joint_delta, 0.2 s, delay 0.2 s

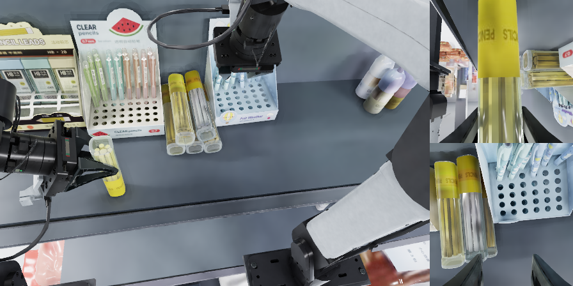R joints 17 86 77 -63 6 18, 319 -149 172, 34 -1 -94, -3 -100 -1, 43. L joints -1 71 33 -40 55 -105, 200 90 95, 11 -82 -56, 99 14 -1, 33. Camera -85 -10 546, 55 -16 -82, -17 -98 8

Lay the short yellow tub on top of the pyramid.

R431431554405481428499 L455470582416450520467
